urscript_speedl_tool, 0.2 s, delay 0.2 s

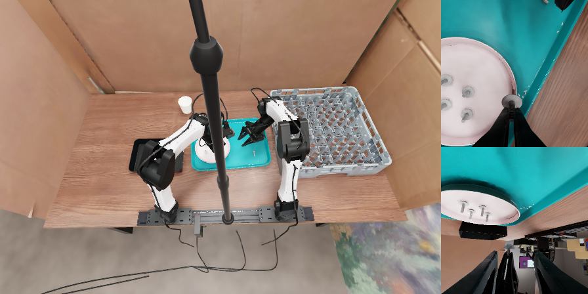R 89 868 511, -67 68 -31, 46 5 -89, 33. L -17 867 474, 33 94 4, 52 -15 -84, 3. Camera 989, -1 87 49, 100 2 0

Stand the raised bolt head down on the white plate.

speedl(in_tool([0.043, 0.024, -0.005, -0.16, 0.40, -0.50]), a=5) # right
rq_move(159) # right
speedl(in_tool([-0.054, -0.050, 0.074, 0.24, -0.50, -0.38]), a=5) # left
rq_move(255) # left
